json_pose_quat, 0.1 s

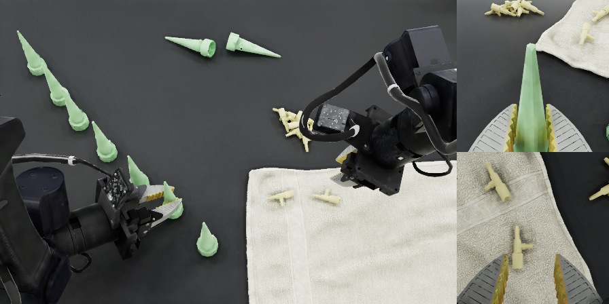R 292 -159 92, 14 38 -91, 93 -37 -1, 27. L 277 88 48, 45 -84 -32, -88 -47 1, 17. Camera -15 1 716, 48 0 -88, -4 -100 -2
{"right": {"position": [0.292, -0.159, 0.092], "rotation": [0.120, -0.810, -0.548, -0.170], "gripper": 0.027}, "left": {"position": [0.277, 0.088, 0.048], "rotation": [0.304, 0.698, -0.414, 0.499], "gripper": 0.017}}

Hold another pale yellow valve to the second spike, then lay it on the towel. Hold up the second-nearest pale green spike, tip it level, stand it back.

{"right": {"position": [0.320, -0.146, 0.079], "rotation": [0.113, -0.875, -0.456, -0.118]}, "left": {"position": [0.280, 0.090, 0.045], "rotation": [0.298, 0.701, -0.412, 0.499], "gripper": 0.042}}
